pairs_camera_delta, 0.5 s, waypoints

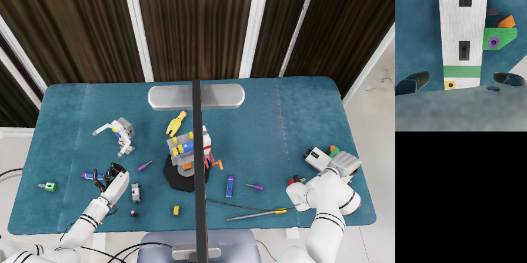R 550 149 1243, 16 30 94, 65 -75 13, 87, tips -14 78 139, -24 150 149, -24 69 86, -40 74 74, -55 78 62. L -308 121 1061, -58 -56 59, 81 -35 47, 49, tips -11 88 129, 3 131 152, 10 72 83, 28 75 80, 45 79 71. Camera 1238, -1 -49 -87

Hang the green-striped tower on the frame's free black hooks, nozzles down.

R: position x=+13 y=+20 z=+51 rotation rx=-0.8 ry=+1.4 rz=+0.5 grip=+5 thumb thumb_x=+0 thumb_y=+1 thumb_z=+0 index index_x=+0 index_y=-1 index_z=+0 | L: position x=+0 y=+0 z=+0 grip=+6 thumb thumb_x=+0 thumb_y=+0 thumb_z=+0 index index_x=+0 index_y=-1 index_z=+0
